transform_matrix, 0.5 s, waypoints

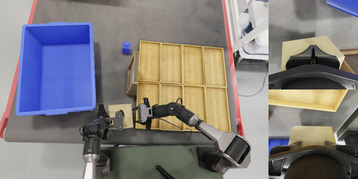R 230 131 115, -8 69 -72, -99 -10 1, 52. L 216 275 123, 30 -13 -95, 95 10 29, 0. Camera 149 205 952, 25 -8 -96, 0 -100 8
right matrix: 0.066 -0.995 -0.076 0.230 -0.718 -0.100 0.689 0.131 -0.693 0.009 -0.721 0.115; gripper: 0.052
left matrix: -0.055 0.952 0.300 0.216 0.987 0.098 -0.128 0.275 -0.152 0.289 -0.945 0.123; gripper: 0.000

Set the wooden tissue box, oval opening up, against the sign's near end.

right matrix: -0.019 -1.000 0.015 0.281 -0.698 0.024 0.716 0.121 -0.716 0.004 -0.698 0.120
left matrix: 0.073 0.984 0.165 0.283 0.977 -0.038 -0.210 0.237 -0.201 0.176 -0.964 0.118
